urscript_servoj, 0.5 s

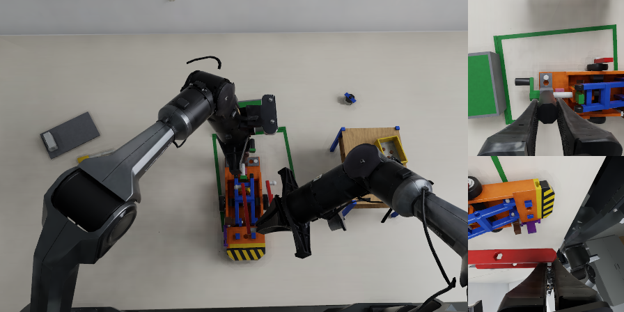R joints 23 89 -44 55 60 80, 175 -57 143, -21 68 -70, -97 -8 22, 6. L joints -36 128 -104 -16 65 58, 354 -24 100, 0 -26 -97, -100 -2 0, 22. Camera 3 3 850, 41 -1 -91, -2 -100 0
servoj([0.3960, 1.5621, -0.7743, 0.9686, 1.0547, 1.3956]) # right
rq_move(241) # right
servoj([-0.6240, 2.2362, -1.8072, -0.2805, 1.1327, 1.0174]) # left
rq_move(199) # left

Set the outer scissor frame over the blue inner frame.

servoj([0.3505, 1.7507, -0.8971, 1.0487, 1.0416, 1.3670]) # right
rq_move(255) # right
rq_move(255) # left
